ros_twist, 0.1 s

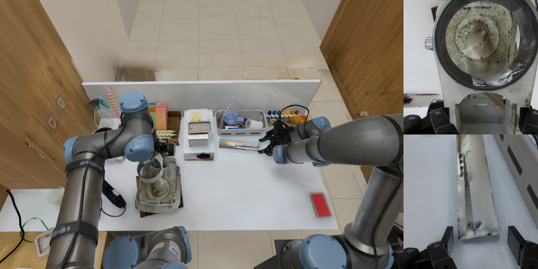R 501 -228 19, 13 66 -74, 98 -20 -1, 62. L 353 249 211, 0 1 -100, 1 100 1, 65. Camera -93 48 1008, 56 1 -83, -1 -100 -2

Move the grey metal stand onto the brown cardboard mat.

right_twist: {linear: {x: 0.001, y: 0.000, z: 0.004}, angular: {x: 0.00, y: 0.00, z: 0.00}}
right_gripper: {position: 0.062}
left_twist: {linear: {x: -0.003, y: 0.000, z: -0.029}, angular: {x: 0.00, y: 0.00, z: 0.00}}
left_gripper: {position: 0.025}
